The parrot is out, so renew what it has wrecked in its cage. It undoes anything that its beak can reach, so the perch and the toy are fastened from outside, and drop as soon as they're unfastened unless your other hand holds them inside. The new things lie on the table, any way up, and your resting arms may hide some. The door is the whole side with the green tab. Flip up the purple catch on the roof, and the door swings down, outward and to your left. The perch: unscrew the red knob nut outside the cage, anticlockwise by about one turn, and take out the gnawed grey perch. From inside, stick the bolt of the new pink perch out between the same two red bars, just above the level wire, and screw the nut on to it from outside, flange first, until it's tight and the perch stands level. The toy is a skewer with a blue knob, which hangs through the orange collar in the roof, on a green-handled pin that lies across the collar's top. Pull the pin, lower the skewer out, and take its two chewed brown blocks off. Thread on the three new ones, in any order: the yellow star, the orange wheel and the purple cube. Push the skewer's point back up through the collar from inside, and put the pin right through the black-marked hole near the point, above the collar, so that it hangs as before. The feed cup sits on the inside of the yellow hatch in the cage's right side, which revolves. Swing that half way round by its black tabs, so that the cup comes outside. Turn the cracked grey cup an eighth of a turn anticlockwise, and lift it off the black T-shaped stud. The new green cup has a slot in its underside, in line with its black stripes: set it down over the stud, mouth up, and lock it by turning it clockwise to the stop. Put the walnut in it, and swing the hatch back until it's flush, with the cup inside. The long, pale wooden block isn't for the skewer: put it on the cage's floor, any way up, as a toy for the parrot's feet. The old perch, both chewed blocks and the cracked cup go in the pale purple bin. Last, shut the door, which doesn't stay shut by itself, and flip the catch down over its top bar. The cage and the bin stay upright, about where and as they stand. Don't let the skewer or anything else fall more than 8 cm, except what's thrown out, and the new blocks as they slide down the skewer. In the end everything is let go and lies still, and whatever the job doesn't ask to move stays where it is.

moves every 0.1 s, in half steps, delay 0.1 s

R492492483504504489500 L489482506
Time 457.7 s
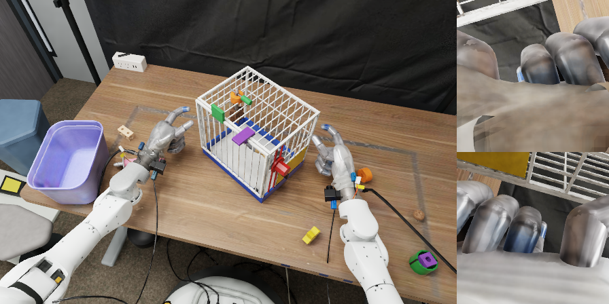C553 R566680396424477560457449426095e579661246 L473683413595483526483544588097e409659283

R487484466506508480500 L479464515
R477480450509508476500 L461436531502500500500
R470480445509508474500 L456420542
R468478443509510474500 L455406550
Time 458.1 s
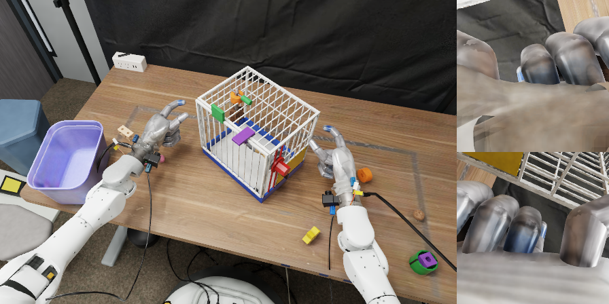C553 R563676388425487564443463426095e581661239 L467674418595483526484545588097e405656285

R468478445509510474500 L460402551
R464478446508508472500 L460398551
R463478449508508470500 L458396554
R454472444512510467489 L466414544
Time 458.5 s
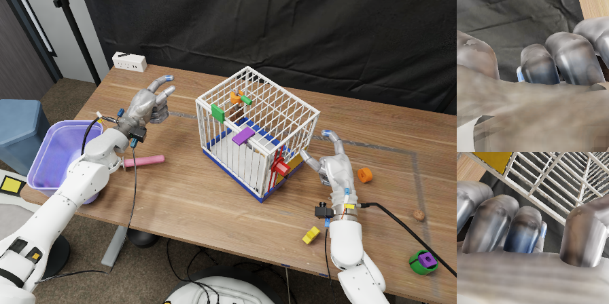C553 R557671378428499570432482429095e583660229 L459657428595483526484545588097e400650290

R446468438511512463489 L476434532
R440468439510512461488 L491468514
R440468445510512461492 L497486505
R442472455507512466491
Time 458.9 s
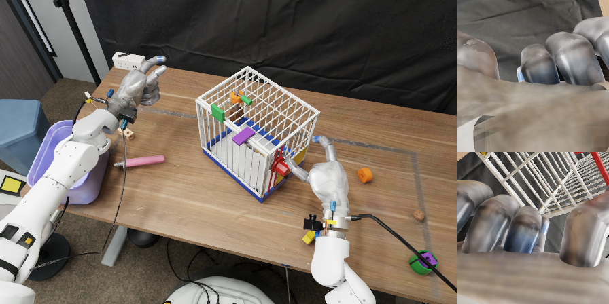C553 R547664367437513577424510436076e583659221 L456649432595483526484544589097e398647294

R443476461506510470494
R444476469506510470491
R446480475506510470494
R445482483504512473492e460522494
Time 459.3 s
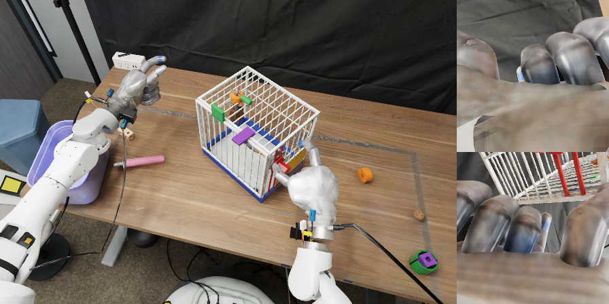C553 R537659360449523583424532444063e580660218 L456648432595483526484544589097e398647294

R443482489504512473494e453526500
R442488494503512473492
R443492500501512473493
R438492507500512471492
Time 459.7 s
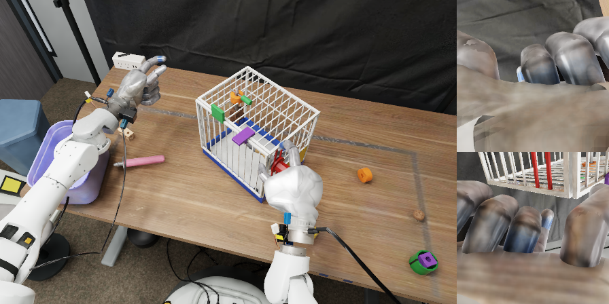C553 R527656359464531588428551453050e571665220 L456648432595483526484544589097e398647294

R435496510500514469494
R434500516497514468500
R433504520497514466500
R445504528495516468500
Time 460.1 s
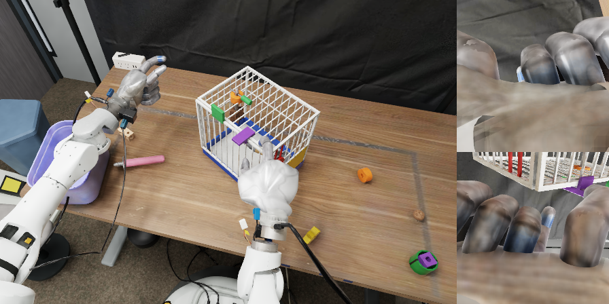C553 R516654362483537591438568461044e562668229 L456648432595483526484544589097e398647294

R453508530494514473500
R472506532496512478500
R485506534496512480500
R494504522498506488500e472502514
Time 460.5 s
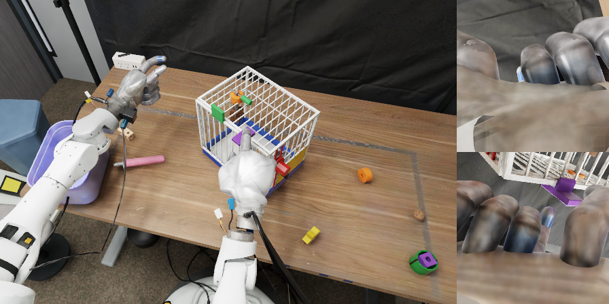C553 R510655368500542591446577465044e554670238 L456648432595483526484544589097e398647294

R496502509e485502497
R504506501
R502504502
hold
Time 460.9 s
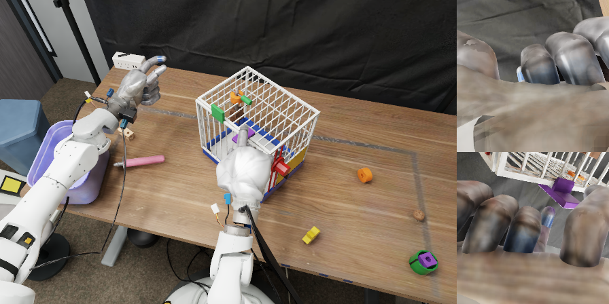C553 R509655369501542591447577465044e552670239 L456648432595483526484544589097e398647294

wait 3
R503496505
R509490512500502500500
R513482516
R516476517
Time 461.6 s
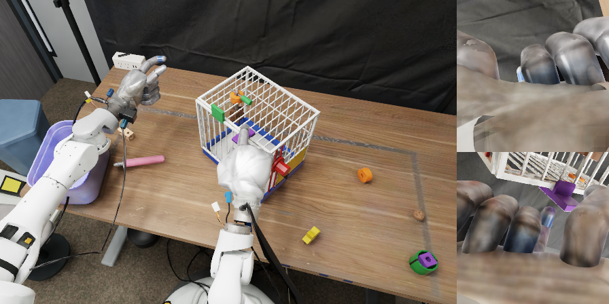C553 R510654371501543590447577464044e552670240 L456648432595483526484544589097e398647294

R510468510e498500498
R505462503e493502495
R504466501
R507466503
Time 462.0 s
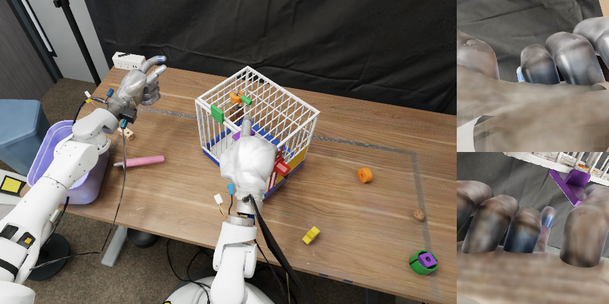C553 R512649372501543590447577464044e552670240 L456648432595483526484544589097e398647294

R510464508
R512464510
R508476507
R505486503
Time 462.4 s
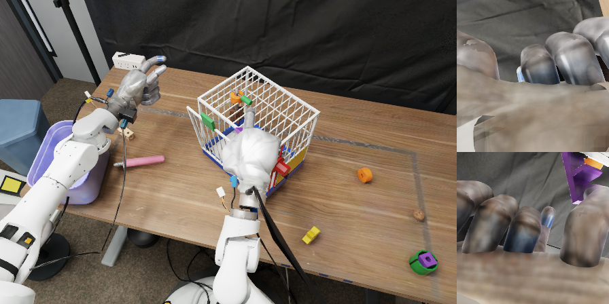C553 R513643373501543590447577464044e553670242 L456648432595483526484544589097e398647294

R500494502
R500494502
R500496500
hold
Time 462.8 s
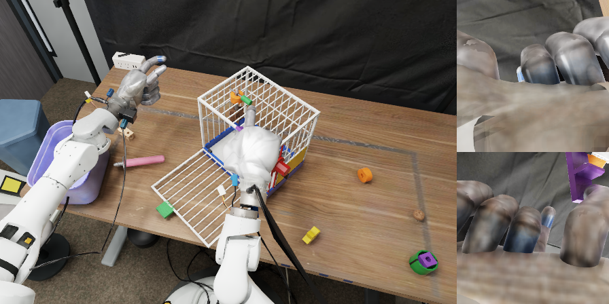C553 R513643373501542591447577465044e553670242 L456648432595483526484544589097e398647294

hold
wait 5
R494496481 L507510484495500497500
R486492462 L512520467490502492500
R493502457490498512500 L524542438481502486500
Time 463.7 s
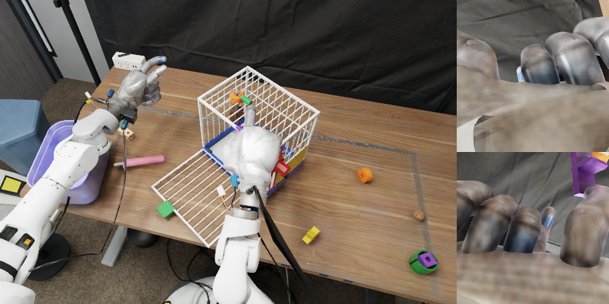C553 R512641370502541591447578466044e553670240 L458649429595480526486546587097e397648290

R506508460482498522500 L532556416476502481500
R522504467481500526500 L544566395471506477491
R527504474479500529500 L546574388466506474491
R536508478476500532500 L550570396466504476487
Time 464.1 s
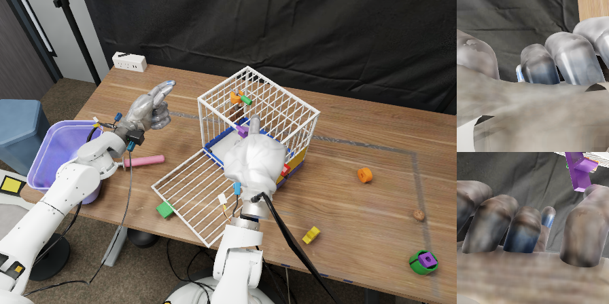C553 R515642364493553584436562455044e553670234 L465659411591470528497564577088e394652278

R541508481474500534500 L549566404469504478491
R554512483472500543505 L554554417473504479489
R562514483467500550505e492500481 L557552429473504479492
R570514483468500552506e489500488 L571548438473506479489
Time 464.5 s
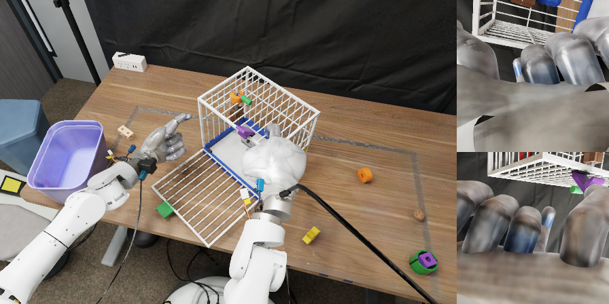C553 R524646360474566571423529444045e553670231 L475669395587462532510577563070e395657267

R573518487468502554505 L581546446473506479491
R572524491470502551506 L598542453471508477492
R567526496473502548500 L612542458470508474495
R564530503475502546506 L606530470475508477500
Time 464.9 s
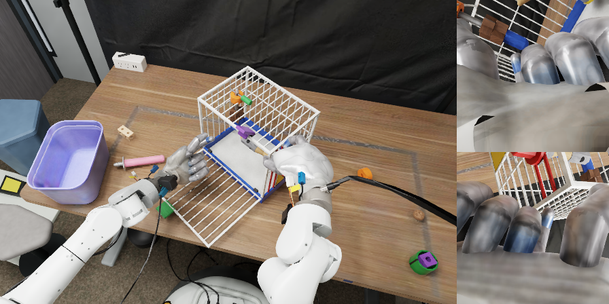C553 R534653358447566553421485440052e551670233 L493678386582456537526585545056e402661264

R558536506475504546500e480500523 L596522478480506482500
R557546509475504548500e472500524 L574510491487504488500
R549558510474502552500 L558504494490504492500
R548562513475504548500 L531500500495502495500
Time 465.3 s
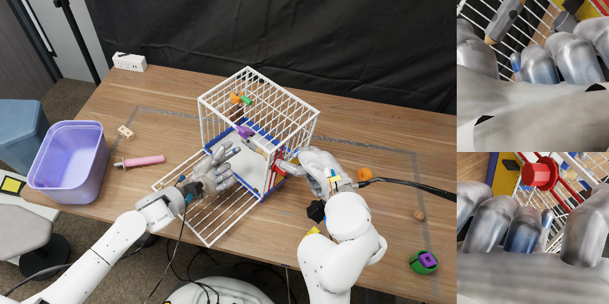C553 R540662359424551541435447445056e549670237 L508680383579452539536587535055e411665265

R539560512477506546500 L512500500
R524552509481504537500 L502504500
R516544507485504528500 L502504500
R507524505491502516500e512498508
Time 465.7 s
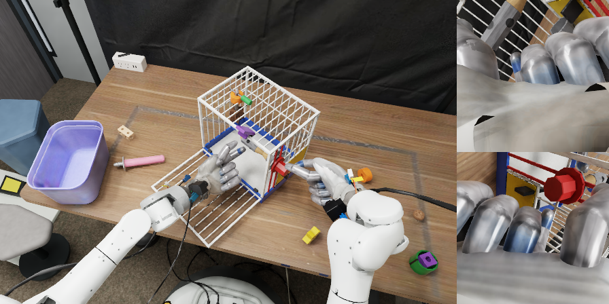C553 R545672361413534537452425454056e548670242 L509680383578452539536587534055e412665266

R504510501495500505500e517500503
R506502501
hold
R498504500
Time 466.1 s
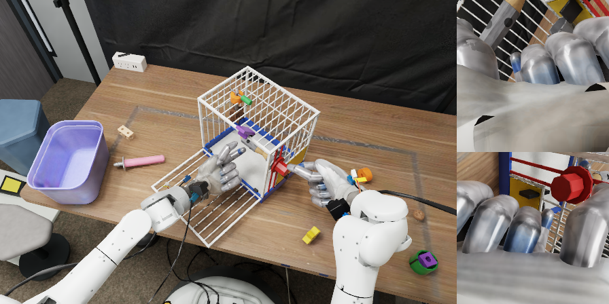C553 R545673361413533536453424456056e550670243 L509681383578452539537587534055e412665266

R498504500
hold
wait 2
R487512507500500500493 L519494504500500500493
R476522513500500500493 L539490510500500500493
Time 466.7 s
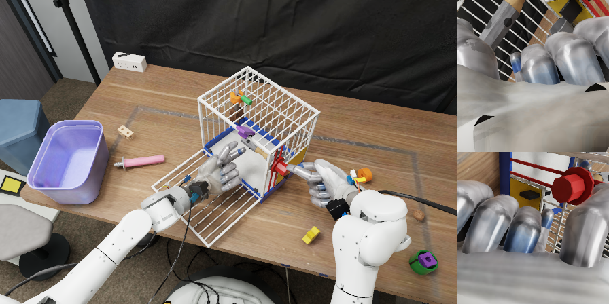C553 R545674362413533537453424456054e549670243 L510681383578452539536587534051e414666266

R470526512500498502489 L548486513500500500491
R473524510500498500492 L548484515500500500493
R486516503500500500464e499500496 L529490510500500500460
R494508499498500500466e507500496 L511494504500500500460
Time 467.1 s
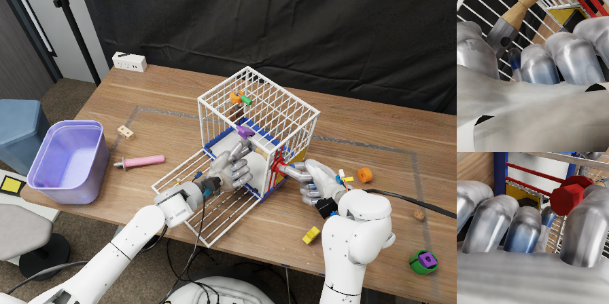C553 R540677364412532536454424455027e545670243 L519678385578451539537587534021e418666269

R500504498498500500482 L500502502500500500481
R500504498498500500482 L498502502500500500481
R500504498500500500482 L498502502500500502481
R500504498
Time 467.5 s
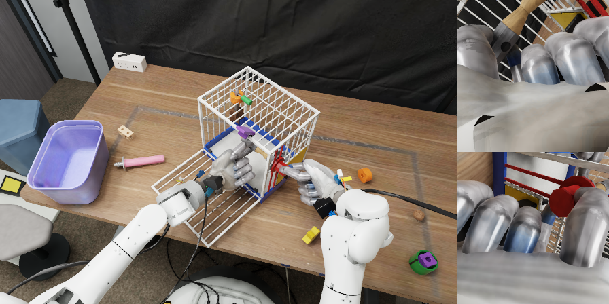C553 R540677364412532536454424455027e546670243 L519678386578451539537586534021e419666270

R500504498
R500504498
R500504498
R500504498
R500504498
R500504498
R500504498
R500504498
R500504498
R500504498
R500504498
R500504498
R500504498
R500504498
R500504498508500490490
R500504498518500480490
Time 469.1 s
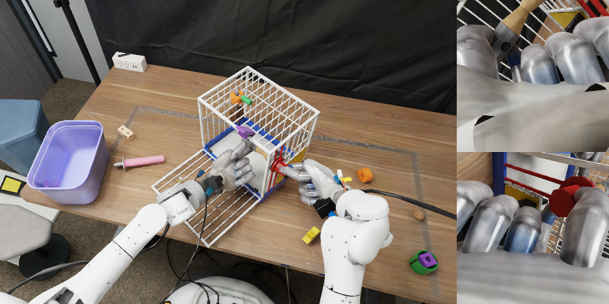C553 R540677364413533537452426453027e544670239 L519678386578452539537587534021e419666270

R499504496533500464490
R499504494547498451490
R496506491556498443490
R496508491559498439490
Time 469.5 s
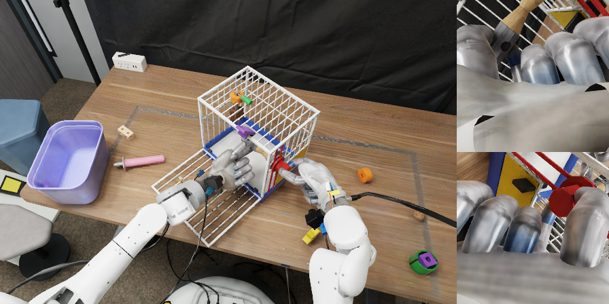C553 R540677365427546550433464435027e540670223 L519678386579452539536587534021e419666270

R496508491558500437490
R494508491558498437490
R494508493559498439490e565494480
R497510495559496439490e568500510
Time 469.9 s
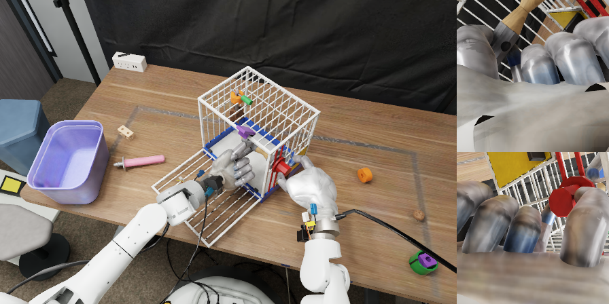C553 R540677363450548572431528433027e546668211 L519678385579452538536587534021e419666270

R498510498554496444490
R498508500551498449490
R498508502537498462490 L496500503
R499508504523498475490
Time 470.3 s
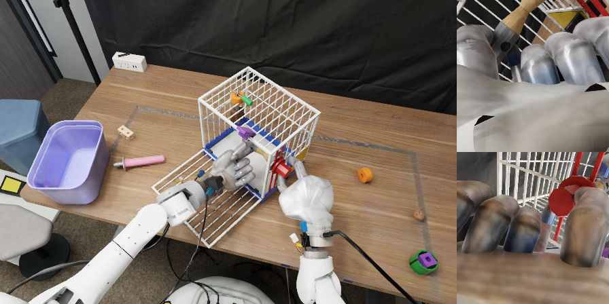C553 R540677363465535587450572451027e555668215 L519678385579452538537587534021e419666270

R501506504512498487520 L496500503
R499506504502500498520
R498504502500500498515
R498496502
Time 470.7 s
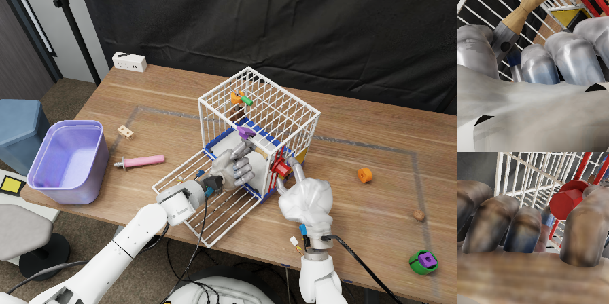C553 R541679363467533588454577454043e557669219 L519678386579452539536587534021e419666270

R498494500
R496494503
R496494503
R498496500
hold
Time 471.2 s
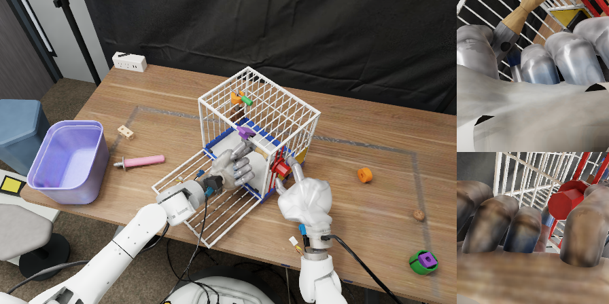C553 R540679363467533588455577454043e557669219 L519678386579452539536587534021e419666270

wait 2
R505498497493500508508
R509498492487500515508
R508498490470500531500
R504500491456502544500
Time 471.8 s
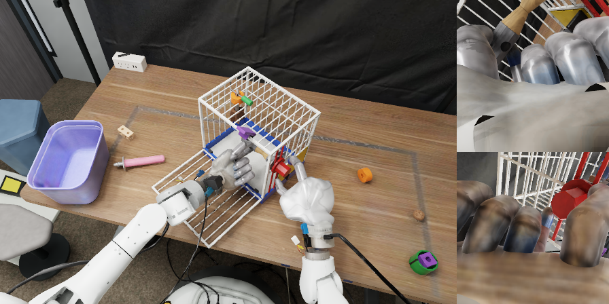C553 R542679363462539584446564446050e555668215 L519678386579452539536587534021e419666270

R500492490446502556500
R501490494438502564500
R503484493438502566500
R505480497438502566500e457508527
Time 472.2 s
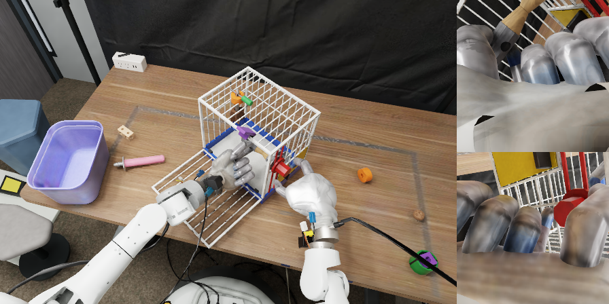C553 R541681362442551563429506430050e546668211 L519678386579452539536587534021e419666270

R508482498436502566500e475516568
R507474505438504566500
R506470509449504560500
R506470511456504552500
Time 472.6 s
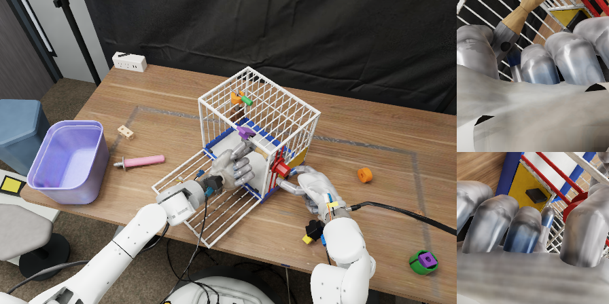C553 R541681360419542541441443443050e543670225 L519678386579452539536587534021e419666270

R508480511469502535500
R507484513481502524500
R503496505488502513500
R503498504
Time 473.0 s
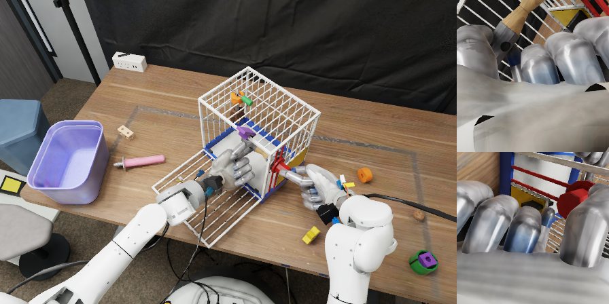C553 R542678362412533535453423456050e548670239 L519678386579452539536587534021e419666270

hold
hold
hold
hold
R494496501500500500490
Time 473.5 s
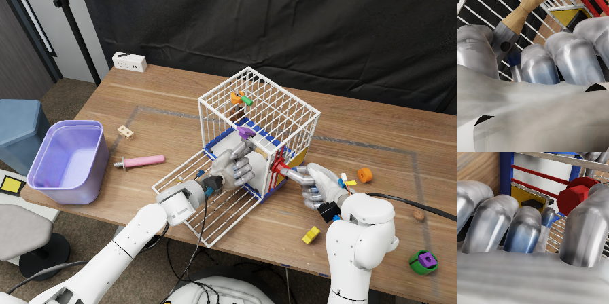C553 R542678362412533535454423456050e549670241 L519678386579452539536587534021e419666270

R491492504502500500490
R493492504502498500462
R496496503502500500467
R500498500500500500482
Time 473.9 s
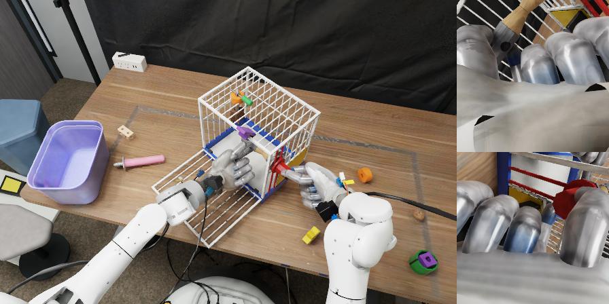C553 R541678362412533535454423455028e549670241 L519678386579452539536587534021e419666270

R500498500500500500482
R500498500500500500482
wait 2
R500498500510500490490
R500498500521500481490
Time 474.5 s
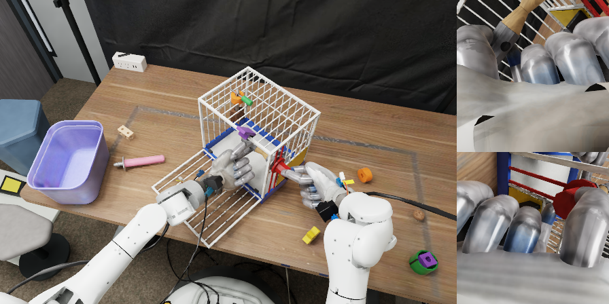C553 R541677362413534536451426454028e547670237 L519678386579452539536587534021e419666270

R497500496536500466490
R497502496547500451490
R494504491556500443490
R494506489559498441490
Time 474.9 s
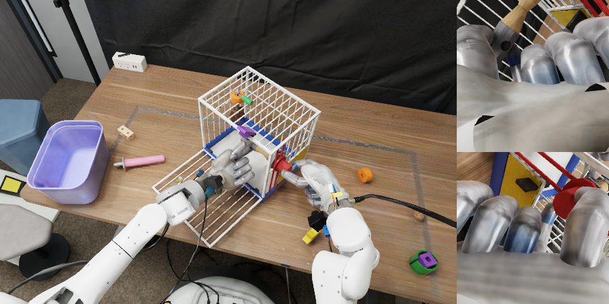C553 R542676363428547551432464436028e542670221 L519678386579452539536587534021e419666270

R491510488559498439490
R492516489556498437490
R490516490557496439490e561492479
R492516493557496439490e563500509
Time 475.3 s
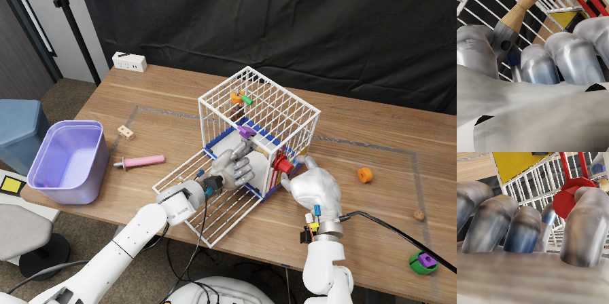C553 R542676362451548573430528434028e548667209 L519678386579452538537587534021e419666270

R493514497554498444490
R494514499549498449490
R494514499535498462490
R496512501523498475490
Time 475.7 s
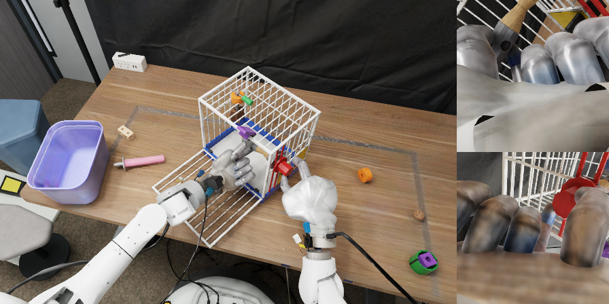C553 R542676362466535588450572452028e556668214 L519678386579452538536587534021e419666270

R496508501510498488520
R496506501502498498520
R498504498500498500515 L500496500
L502496498
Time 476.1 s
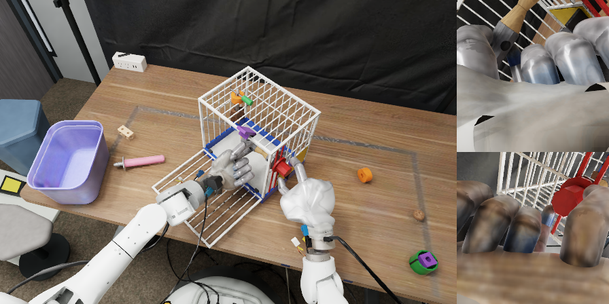C553 R541677362467532589454577455043e558668217 L519679386579452539536587534021e419666270

L502496498
L502496500
L502498500
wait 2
R503500495493500508508
R509500492487500515508
R506500491469500529500
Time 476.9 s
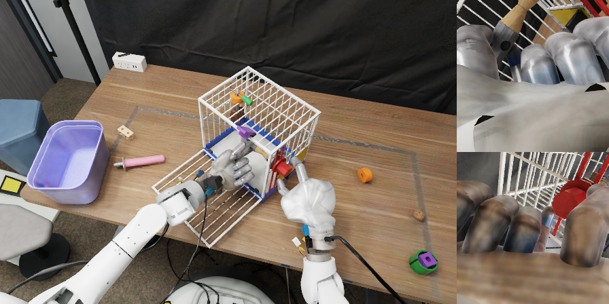C553 R542677362465535587450572451050e557668215 L519678386579452539536587534021e419666270

R502500491456502544500
R498492490446500556500
R500490492440500564500
R503484493438502564500
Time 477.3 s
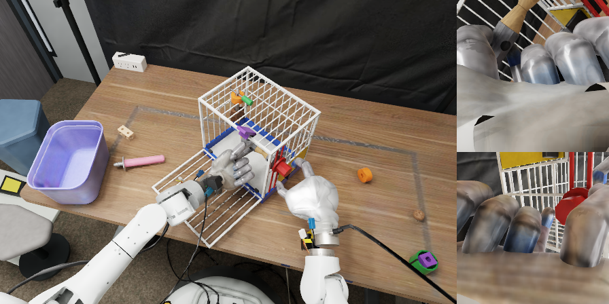C553 R542680361447549569431523431050e549667209 L519678386579452539536587534021e419666270

R503482495438502566500
R504478499439502568500
R507474505438504566500e500522610
R506470509447504558500e528518625
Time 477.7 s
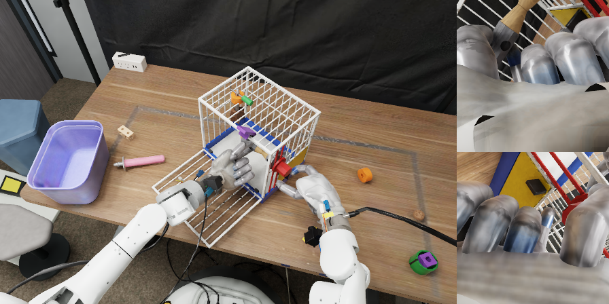C553 R542681359424546545436455438050e543669218 L519678386579452539536587534021e419666270

R504470511456502552500
R506478511469502537500
R510486510478502523500
R505494505490500512500
